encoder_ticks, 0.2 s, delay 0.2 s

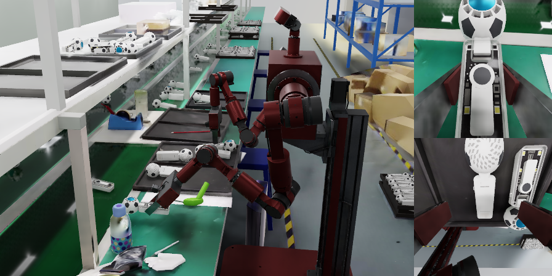R joints 127 -109 -66 -117 -50 139 -50, 329 -341 110, -5 0 -100, 1 -100 0, 92. L joints -81 -113 122 -122 44 81 -17, 493 286 54, 69 8 -72, 11 -99 -1, 43. Camera 73 1705 861, 14 -93 -34, -99 -15 0
3495,804,1300,714,1482,3635,1480,92,1125,759,3438,658,2547,2975,1857,43

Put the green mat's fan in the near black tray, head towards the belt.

3495,804,1300,714,1482,3635,1480,92,1108,747,3456,625,2559,3016,1878,0
